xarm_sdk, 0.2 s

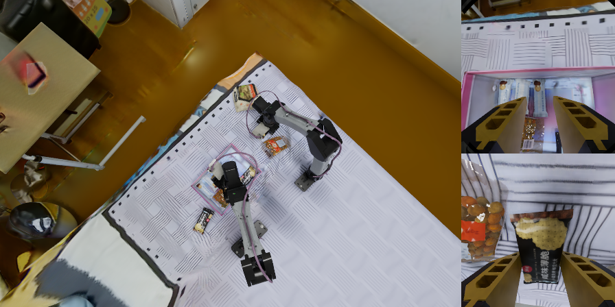R 341 -239 25, -5 0 -100, 100 6 -5, 51. L 340 110 117, 56 9 -83, 6 -100 -7, 39. Camera 281 84 1085, 9 -8 -99, -70 -71 0
right.set_servo_cartesian([340.7, -239.1, 25.3, -177.0, -0.1, 93.5])
right.set_gripper_position(462)
left.set_servo_cartesian([339.5, 110.0, 117.1, -175.3, -34.0, 0.7])
left.set_gripper_position(352)

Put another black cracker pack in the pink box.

right.set_servo_cartesian([348.0, -208.3, 83.2, -183.3, 0.2, 93.0])
right.set_gripper_position(439)
left.set_servo_cartesian([327.4, 131.8, 173.9, -175.1, -33.8, -5.4])
left.set_gripper_position(701)
